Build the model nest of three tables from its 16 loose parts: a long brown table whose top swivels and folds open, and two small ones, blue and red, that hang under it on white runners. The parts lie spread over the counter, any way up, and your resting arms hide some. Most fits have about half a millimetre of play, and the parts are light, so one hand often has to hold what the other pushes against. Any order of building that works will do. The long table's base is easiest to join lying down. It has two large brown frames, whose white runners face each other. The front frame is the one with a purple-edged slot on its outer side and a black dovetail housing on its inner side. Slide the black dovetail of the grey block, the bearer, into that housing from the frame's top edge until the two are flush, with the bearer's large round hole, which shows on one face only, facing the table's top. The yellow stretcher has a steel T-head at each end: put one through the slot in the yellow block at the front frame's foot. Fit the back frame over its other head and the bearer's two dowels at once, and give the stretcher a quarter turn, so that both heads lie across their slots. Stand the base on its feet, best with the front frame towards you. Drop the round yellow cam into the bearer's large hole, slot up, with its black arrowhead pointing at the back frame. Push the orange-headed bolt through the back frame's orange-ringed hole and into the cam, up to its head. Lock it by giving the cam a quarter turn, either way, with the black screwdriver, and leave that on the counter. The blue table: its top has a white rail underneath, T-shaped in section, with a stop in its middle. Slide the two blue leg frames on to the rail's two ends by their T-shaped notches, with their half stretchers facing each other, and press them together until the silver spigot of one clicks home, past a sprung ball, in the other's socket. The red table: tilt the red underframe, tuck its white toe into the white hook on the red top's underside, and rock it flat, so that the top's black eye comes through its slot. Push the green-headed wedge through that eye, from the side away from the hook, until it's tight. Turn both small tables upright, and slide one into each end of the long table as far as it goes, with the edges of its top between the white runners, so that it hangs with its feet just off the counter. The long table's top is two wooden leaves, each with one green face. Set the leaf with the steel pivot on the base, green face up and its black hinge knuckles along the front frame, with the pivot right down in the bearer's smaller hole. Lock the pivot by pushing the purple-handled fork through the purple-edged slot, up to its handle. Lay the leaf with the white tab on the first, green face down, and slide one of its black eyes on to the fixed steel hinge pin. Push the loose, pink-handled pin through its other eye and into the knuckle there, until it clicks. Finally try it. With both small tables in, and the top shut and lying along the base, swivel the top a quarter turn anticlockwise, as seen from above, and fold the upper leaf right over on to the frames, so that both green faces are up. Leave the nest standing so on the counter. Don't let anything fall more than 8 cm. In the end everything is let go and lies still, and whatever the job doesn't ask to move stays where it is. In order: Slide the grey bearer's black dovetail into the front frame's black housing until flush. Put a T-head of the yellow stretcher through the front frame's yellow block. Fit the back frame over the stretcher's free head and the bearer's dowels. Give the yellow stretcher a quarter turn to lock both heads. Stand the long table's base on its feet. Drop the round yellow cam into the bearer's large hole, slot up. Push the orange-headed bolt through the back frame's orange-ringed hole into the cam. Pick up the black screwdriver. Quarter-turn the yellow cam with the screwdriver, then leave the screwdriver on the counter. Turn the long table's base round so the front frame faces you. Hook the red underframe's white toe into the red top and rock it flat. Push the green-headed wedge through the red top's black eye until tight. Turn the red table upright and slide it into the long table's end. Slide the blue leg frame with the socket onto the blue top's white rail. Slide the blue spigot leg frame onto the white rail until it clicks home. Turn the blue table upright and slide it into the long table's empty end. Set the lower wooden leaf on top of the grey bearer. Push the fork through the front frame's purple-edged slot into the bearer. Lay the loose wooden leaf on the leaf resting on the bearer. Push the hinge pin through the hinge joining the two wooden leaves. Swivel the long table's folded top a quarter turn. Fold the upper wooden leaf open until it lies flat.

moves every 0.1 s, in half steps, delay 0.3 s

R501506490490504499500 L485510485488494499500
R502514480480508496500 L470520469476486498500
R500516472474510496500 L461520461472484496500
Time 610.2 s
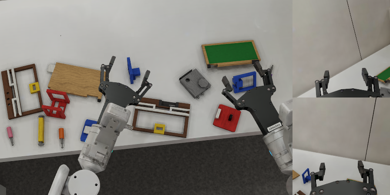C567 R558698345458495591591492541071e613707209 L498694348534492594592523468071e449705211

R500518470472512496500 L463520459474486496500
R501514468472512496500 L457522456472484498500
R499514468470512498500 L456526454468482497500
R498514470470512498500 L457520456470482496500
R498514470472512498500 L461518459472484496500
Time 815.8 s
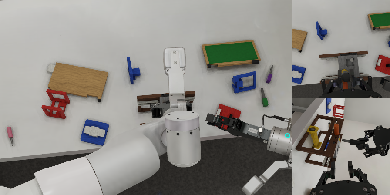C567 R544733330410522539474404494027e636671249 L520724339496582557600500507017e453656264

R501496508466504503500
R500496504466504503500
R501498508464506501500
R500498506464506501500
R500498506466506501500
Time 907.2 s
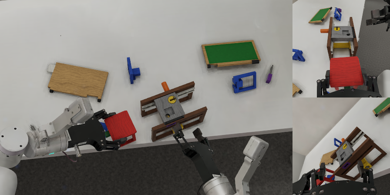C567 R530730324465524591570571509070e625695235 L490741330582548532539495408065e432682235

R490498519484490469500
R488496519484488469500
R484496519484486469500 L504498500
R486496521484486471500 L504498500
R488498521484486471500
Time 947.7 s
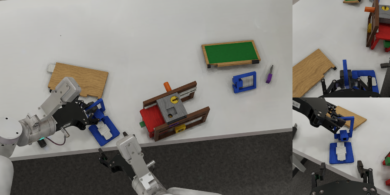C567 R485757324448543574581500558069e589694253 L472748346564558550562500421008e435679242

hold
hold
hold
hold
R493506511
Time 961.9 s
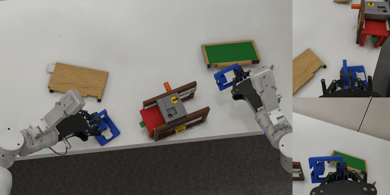C567 R562728361467531589588476540006e634674250 L475749340566558548558501418008e431679237

R455482482513486485496e496504502
R444482475518482477496e492504505
R458492478509486489496
R457492480511486487496
R446490476518482479496
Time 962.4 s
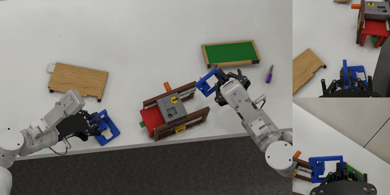C567 R549721356458526587574454549006e634672252 L475749340566558548558501418008e431679237

R430490470522478478496
R432492470522478478496
R432498470522480476496
R434500473524482478496
R432504472526480478496
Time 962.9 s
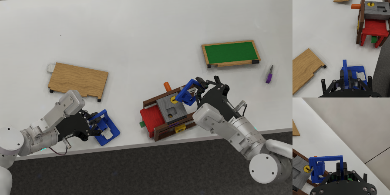C567 R535719349449521583556435551006e630672255 L475749340566558548558501418008e431679237

R434508471526480478496
R432512470526482480496
R432516470526484480496
R457512482515490487496
R457512482515490487496
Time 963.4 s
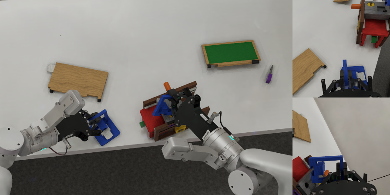C567 R518720342438514577533415542006e623673260 L475749340566558548558501418008e431679237

R448518478523486484496e463520507
R456516478517488489496e470520504
R459526481515492489496
R450532478521490486496
R450532474517490489496
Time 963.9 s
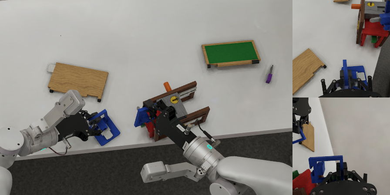C567 R505723336431509572517405528006e614675263 L475749340566558548558501418008e431679237

R456536476515492489496
R452544478519492488496
R448548474517490489496
R465534481510494495496
R477530486504496496496
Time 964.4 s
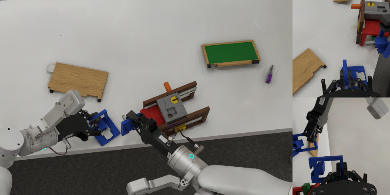C567 R495730332427505568505401512006e604680264 L475749340566558548558501418008e431679237

R481534488504496496496
R481532486
R485528487
R487524489502498498496
R489520491
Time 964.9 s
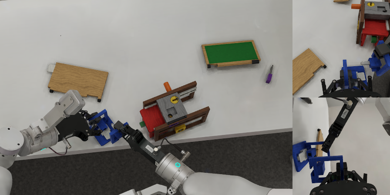C567 R488738329425503566500400504006e594685262 L475749340566558548558501418008e431679237

R491516491
R491514491502498498496
R491516493
R491516493
R493510493e493514487
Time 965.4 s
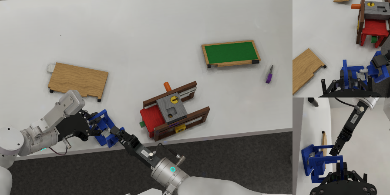C567 R485743328424503565499400503006e590688260 L475749340566558548558501418008e431679237

R497506494e499510490
R502506498
R502504500
hold
hold
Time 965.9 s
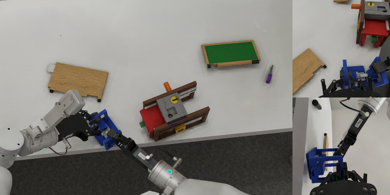C567 R483745327424503565498400502006e587690259 L475749340566558548558501418008e431679237

hold
R498504504504498500496
R495506508
R494506503
R496502498
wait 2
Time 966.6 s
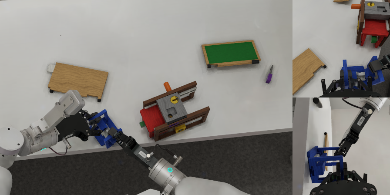C567 R483746328424502565499400501006e586690258 L475749340566558548558501418008e431679237

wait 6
R500500500
R498498500
R498502502
R498504504
R496502504
R496500504
R496500504
R498500504
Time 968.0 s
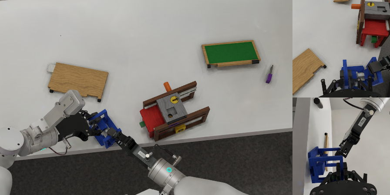C567 R483746328423501564499400500006e585690258 L475749340566558548558501418008e431679237

R498500504
R498500504e495508492
R498500504e495508492
R500502504
R498502504
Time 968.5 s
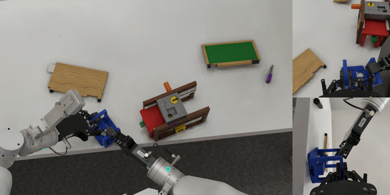C567 R482746329423501564498400500006e584691257 L475749340566558548558501418008e431679237

R498500504
hold
R500500504
R495500508
R493500511
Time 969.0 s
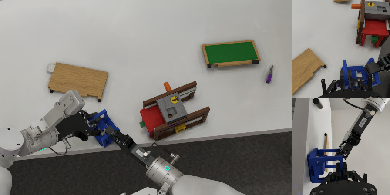C567 R482746329423501564499400500006e583691257 L475749340566558548558501418008e431679237

R493500509
R493500509
R493500513
R495500510
R500500500
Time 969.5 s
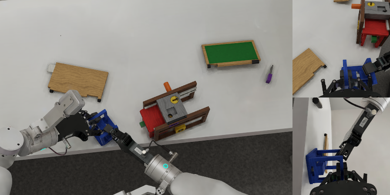C567 R481746331423501564499400500006e581691257 L475749340566558548558501418008e431679237

R500500500 L504500496
L504500498
hold
hold
R498500504
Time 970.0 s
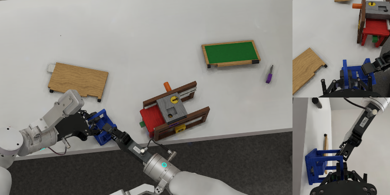C567 R480746331423501564499400500006e580691257 L474749340566558548558502419008e431679236

R496500506
R495500508500498500496
R495500510 L504500496
R495500510 L506500497
R497500510 L508500495
